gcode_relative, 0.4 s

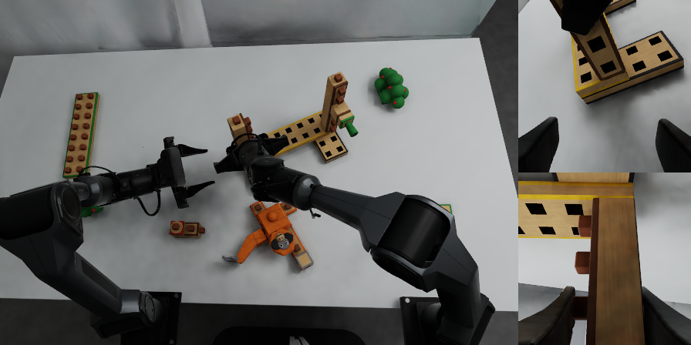R 365 93 115, 64 27 -72, -39 92 0, 43. L 328 196 72, 37 -78 -51, -91 -21 -35, 69. Camera -2 -2 869, 37 8 -93, 2 -100 -8

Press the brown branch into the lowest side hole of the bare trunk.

T1 G91 G1 X-2.1 Y-5.7 Z-15.6 A-1.0 B2.1 C-1.7 S0.0
T2 G91 G1 X0.0 Y0.0 Z0.0 A0.0 B0.0 C0.0 S69.5
